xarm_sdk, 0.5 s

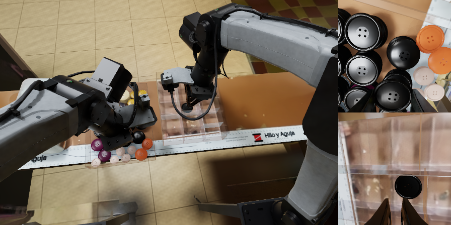R 323 -79 62, -20 19 -96, 98 0 -20, 14. L 245 114 58, 10 -16 -98, -95 -31 -4, 35. Camera 68 40 558, 41 -10 -91, -12 -99 5
right.set_servo_cartesian([322.5, -78.8, 62.0, -168.2, -10.8, 87.6])
right.set_gripper_position(119)
left.set_servo_cartesian([244.6, 114.4, 58.2, -177.6, -10.7, -72.4])
left.set_gripper_position(301)

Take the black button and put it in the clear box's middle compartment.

right.set_servo_cartesian([313.7, -36.1, 140.5, -147.8, -21.7, 63.0])
right.set_gripper_position(243)
left.set_servo_cartesian([262.3, 70.7, 115.5, -161.6, -29.3, -67.8])
left.set_gripper_position(244)
